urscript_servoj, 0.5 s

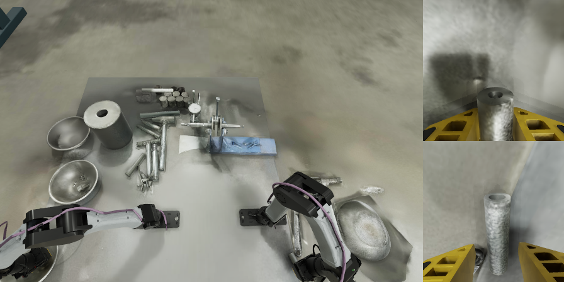R joints -147 86 50 -57 4 12, -193 -344 45, 0 8 -100, -36 93 8, 38. L joints 112 129 101 -58 9 70, -140 651 16, 13 10 -99, 66 -75 1, 24. Camera -193 20 969, 52 -3 -85, -3 -100 2
servoj([-2.5627, 1.4982, 0.8704, -0.9883, 0.0684, 0.2090]) # right
rq_move(151) # right
servoj([1.9522, 2.2583, 1.7553, -1.0178, 0.1561, 1.2253]) # left
rq_move(189) # left

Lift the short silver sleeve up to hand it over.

servoj([-2.5898, 1.5515, 0.7745, -0.8110, 0.0632, 0.1655]) # right
rq_move(154) # right
servoj([1.9455, 2.2116, 1.9034, -1.2061, 0.1567, 1.2165]) # left
rq_move(255) # left
